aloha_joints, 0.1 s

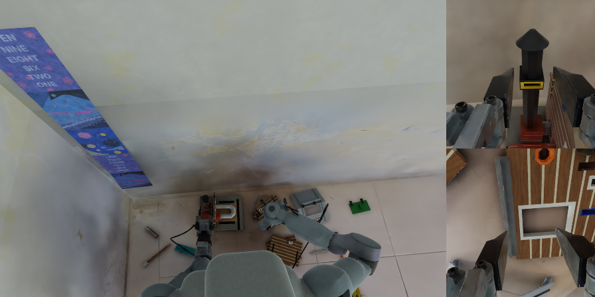R joints -40 47 -37 94 -55 -22 -69, 339 -246 69, 14 -18 -97, 85 53 2, 46. L joints 82 -62 15 -98 -17 -14 -42, 385 105 204, 95 -7 -29, -7 -100 1, 36. Camera 64 36 1572, 41 -3 -91, -8 -100 -1
[1.431, -1.082, 0.258, -1.708, -0.291, -0.236, -0.730, 0.35, -0.691, 0.813, -0.650, 1.640, -0.963, -0.389, -1.206, 0.45]

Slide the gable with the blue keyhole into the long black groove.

[1.431, -1.083, 0.258, -1.708, -0.291, -0.236, -0.730, 0.35, -0.691, 0.813, -0.655, 1.615, -0.968, -0.387, -1.210, 0.46]
